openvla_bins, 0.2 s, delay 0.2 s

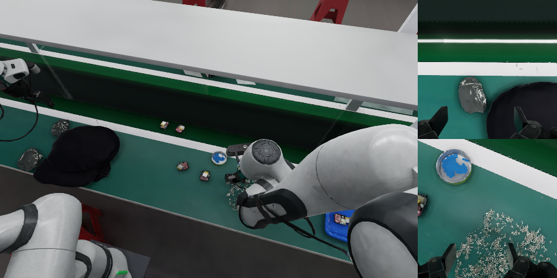R 124 160 871, -4 36 93, 99 -13 9, 72. L -680 -144 935, 8 33 94, 97 21 -15, 89. Camera 869, 0 -58 -81

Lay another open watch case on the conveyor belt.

106 126 131 131 136 140 206 128 128 128 128 128 128 255
